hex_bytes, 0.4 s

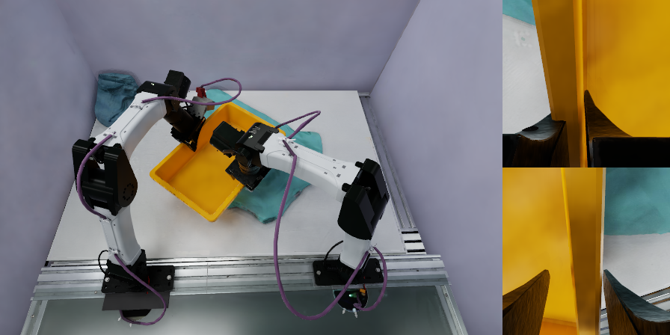R -16 707 365, 2 95 32, 78 19 -60, 44. L -177 721 497, 32 93 16, 80 -18 -58, 5. Camera 853, 1 86 50, 100 -1 0

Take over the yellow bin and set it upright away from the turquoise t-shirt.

8088137528118027FB3E580A8647E57947EA7E9FFF
